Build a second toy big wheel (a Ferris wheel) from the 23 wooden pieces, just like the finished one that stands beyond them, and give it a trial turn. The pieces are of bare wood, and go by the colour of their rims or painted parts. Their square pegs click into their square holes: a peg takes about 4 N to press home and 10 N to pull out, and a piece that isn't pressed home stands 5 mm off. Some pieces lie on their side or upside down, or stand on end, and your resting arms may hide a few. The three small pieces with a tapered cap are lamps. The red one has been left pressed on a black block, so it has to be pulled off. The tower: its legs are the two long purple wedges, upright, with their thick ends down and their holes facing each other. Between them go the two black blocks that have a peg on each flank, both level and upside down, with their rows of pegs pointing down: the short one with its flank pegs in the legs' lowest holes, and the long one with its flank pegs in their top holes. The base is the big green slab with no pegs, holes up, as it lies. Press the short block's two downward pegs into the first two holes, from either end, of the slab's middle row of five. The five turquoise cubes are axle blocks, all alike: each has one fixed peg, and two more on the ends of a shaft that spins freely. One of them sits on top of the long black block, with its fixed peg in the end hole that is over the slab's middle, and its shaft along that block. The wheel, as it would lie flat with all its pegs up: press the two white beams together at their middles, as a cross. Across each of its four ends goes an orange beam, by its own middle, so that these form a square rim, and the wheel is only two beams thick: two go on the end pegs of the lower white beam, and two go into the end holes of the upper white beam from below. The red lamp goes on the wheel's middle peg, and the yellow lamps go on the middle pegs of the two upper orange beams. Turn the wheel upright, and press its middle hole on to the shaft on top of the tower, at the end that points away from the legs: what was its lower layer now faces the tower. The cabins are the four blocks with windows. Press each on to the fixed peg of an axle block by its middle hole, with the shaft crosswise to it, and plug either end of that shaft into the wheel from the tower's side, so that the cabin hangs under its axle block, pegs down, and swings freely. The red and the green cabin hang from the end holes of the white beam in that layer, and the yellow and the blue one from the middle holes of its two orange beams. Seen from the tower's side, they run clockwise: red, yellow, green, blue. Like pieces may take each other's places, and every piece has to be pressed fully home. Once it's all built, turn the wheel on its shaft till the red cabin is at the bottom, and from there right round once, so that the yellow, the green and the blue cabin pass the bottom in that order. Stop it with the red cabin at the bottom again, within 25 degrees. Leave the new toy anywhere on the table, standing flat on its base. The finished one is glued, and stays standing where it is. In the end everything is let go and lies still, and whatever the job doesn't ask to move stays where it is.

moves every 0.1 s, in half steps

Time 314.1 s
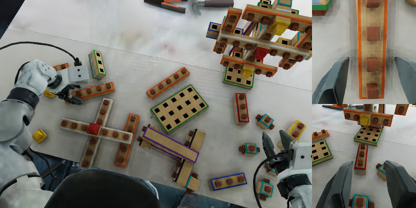C568 R570639283493531595600501507039e566589212 L439670323533594507526498404055e426612274

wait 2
L494478499
L485458497
L488438482499508504500
L497432466498516509500
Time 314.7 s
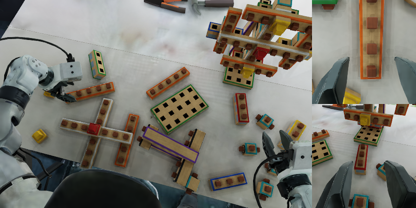C568 R570639283493531595600501507039e566589212 L436661322531595508526500403055e423607272

L509440447498528517500
L517454437498534521500
L522470432497538523500
L522482432497538523500
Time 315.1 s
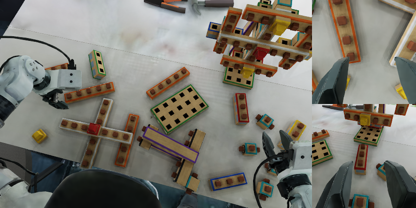C568 R570639283493531595600501507039e566589212 L437653311520598503507501400055e416599265

L519498436499534523500
L515506446500530518500
L513510458502526516500
L510510469501520512500
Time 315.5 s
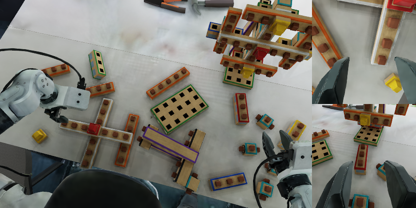C568 R570639283493531595600501507039e566589212 L439654302510599499491500400055e414597261

L507510474500516510500
L506510480502512508500
L504510483502510508500
L503508485501508506500
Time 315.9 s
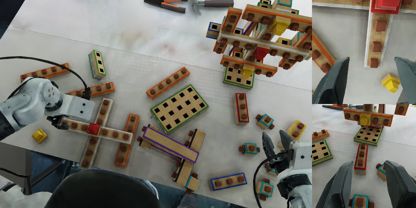C568 R570639283493531595600501507039e566589212 L440655298505600499484500401055e413597260

L501508485499508506500
L503508487499510506500
L502506489501508506500
L503504493501506504500
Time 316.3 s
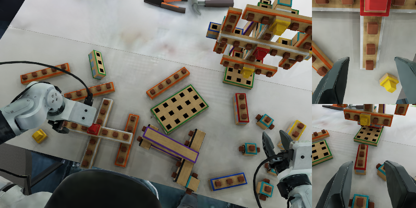C568 R570639283493531595600501507039e566589212 L440657295501600499479499402055e413597260

L502504498
hold
hold
hold
L504516501
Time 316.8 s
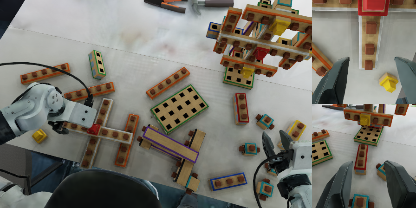C568 R570639283493531595600501507039e566589212 L440657295501600499478499402055e413597260

L504528501
L504532499
L502526502
L500520502
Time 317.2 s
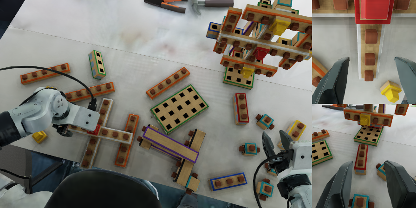C568 R570639283493531595600501507039e566589212 L441662294501600499477499403055e414599261

L500518502
L500518502
L500518502
L498518502
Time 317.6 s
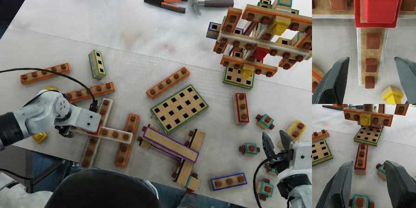C568 R570639283493531595600501507039e566589212 L441665294501600499478499403055e414600262

L498514502
L500508502
hold
L502502500500500500460
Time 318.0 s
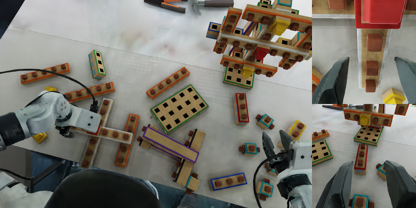C568 R570639283493531595600501507039e566589212 L441666294501600499478499402055e414600263

L500502500500500500460
L502502500500500500460
L502500500500500498470
L500500500500500500470
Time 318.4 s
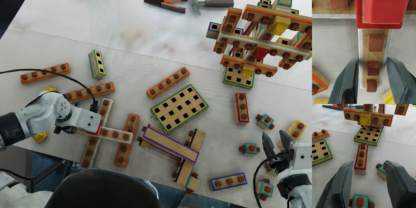C568 R570639283493531595600501507039e566589212 L441666295501600499478499402031e414600263

L502502500500500498470
hold
hold
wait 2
L503474505502504498490
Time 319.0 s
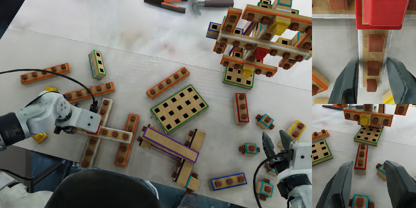C568 R570639283493531595600501507039e566589212 L441666295501600499478500403031e414600262

L505450511501508496490
L512446528506520490490
L517456541511530485490
L519464551512536481490
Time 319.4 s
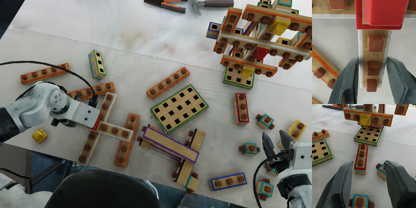C568 R570639283493531595600501507039e566589212 L443660299508600501466504406031e414599262

L518464555514538480490
L521464557514538480490
L520466555515538482490
L518468551513540485490
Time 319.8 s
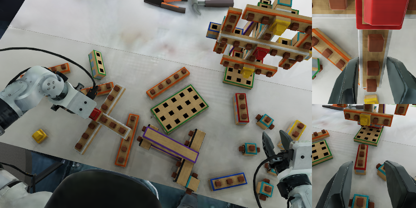C568 R570639283493531595600501507039e566589212 L447655307520598504447514417031e416600265

L514472546512540489490
L509476541509542494490
L506482536508542498490
L500490527505542505490
